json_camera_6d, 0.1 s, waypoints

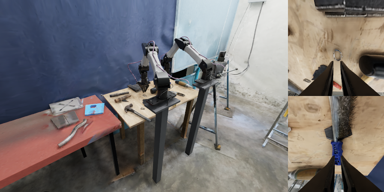R 245 -179 1473, 1 87 50, -65 -38 67, 13. L 2 -47 1270, 0 87 49, 77 -32 55, 16. Camera 646, 0 -87 -50
{"right": {"position": [0.245, -0.179, 1.473], "rotation": [-0.764, 0.327, -0.556, -0.645, -0.376, 0.665], "gripper": 0.013}, "left": {"position": [0.002, -0.047, 1.270], "rotation": [-0.635, -0.377, 0.675, 0.773, -0.315, 0.551], "gripper": 0.016}}

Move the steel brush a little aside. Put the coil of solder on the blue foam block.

{"right": {"position": [0.241, -0.179, 1.468], "rotation": [-0.754, 0.331, -0.567, -0.656, -0.360, 0.663], "gripper": 0.015}, "left": {"position": [0.003, -0.045, 1.271], "rotation": [-0.646, -0.368, 0.669, 0.763, -0.318, 0.563], "gripper": 0.017}}
